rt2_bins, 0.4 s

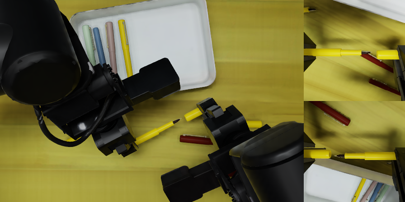R 294 -90 79, 41 22 -88, 78 41 47, 17. L 231 56 80, -42 -23 -88, -78 -40 48, 12. Camera 300 2 698, 2 2 -100, 0 -100 -2

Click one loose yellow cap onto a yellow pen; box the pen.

0 125 137 128 128 128 130 255 128 128 128 128 128 128 255
